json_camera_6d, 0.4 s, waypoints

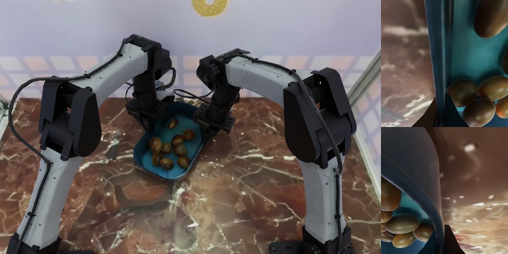R 40 37 755, -29 76 58, 88 45 -13, 3. L -118 6 780, 1 78 63, 88 29 -37, 3. Camera 709, 1 -55 -83
{"right": {"position": [0.040, 0.037, 0.755], "rotation": [0.362, -0.476, 0.801, 0.885, 0.447, -0.134], "gripper": 0.003}, "left": {"position": [-0.118, 0.006, 0.780], "rotation": [0.474, -0.554, 0.684, 0.880, 0.294, -0.373], "gripper": 0.003}}

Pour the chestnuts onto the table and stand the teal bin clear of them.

{"right": {"position": [0.040, 0.026, 0.746], "rotation": [0.374, -0.500, 0.781, 0.879, 0.461, -0.126], "gripper": 0.000}, "left": {"position": [-0.116, -0.005, 0.771], "rotation": [0.477, -0.581, 0.660, 0.879, 0.302, -0.369], "gripper": 0.000}}
